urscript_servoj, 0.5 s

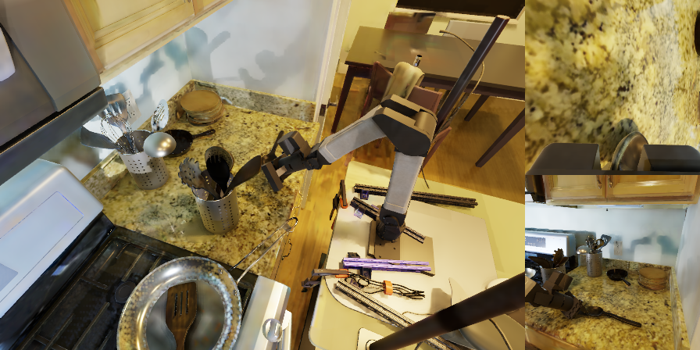R joints -13 101 47 10 -2 -78, 411 -136 25, 70 -14 -70, 62 -37 69, 7. Camera 242 491 704, 22 -63 -75, -94 -33 0
servoj([-0.2308, 1.7668, 0.8164, 0.1768, -0.0284, -1.3534])
rq_move(231)

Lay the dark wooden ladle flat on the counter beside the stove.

servoj([-0.2274, 1.7661, 0.8180, 0.1808, -0.0084, -1.3508])
rq_move(255)
